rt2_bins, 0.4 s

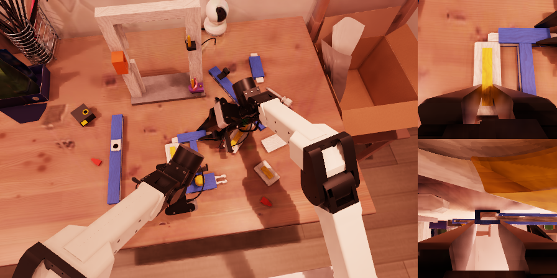R 490 -41 20, -1 84 -54, -100 -3 -2, 28. L 396 50 26, 51 2 -86, 4 -100 0, 15. Camera 152 -4 752, 40 -7 -91, -16 -99 0

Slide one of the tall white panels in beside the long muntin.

0 128 128 128 128 128 128 255 128 127 128 128 128 128 255
